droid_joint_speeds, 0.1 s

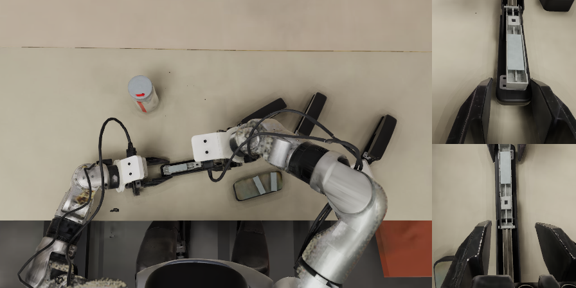R joints -110 -50 116 -3 68 9 37, 255 -16 72, -12 49 -86, 98 20 -2, 39. L joints -10 45 -17 4 -22 -2 -60, 228 83 10, 19 -88 -43, -98 -22 1, 29. Camera 153 -2 855, 16 -3 -99, 3 -100 3

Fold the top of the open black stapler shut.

[0.51, -0.49, -0.02, 0.61, -0.24, -1.02, 0.64, 0.53, 0.00, 0.00, 0.00, 0.00, 0.00, 0.00, 0.00, 1.00]
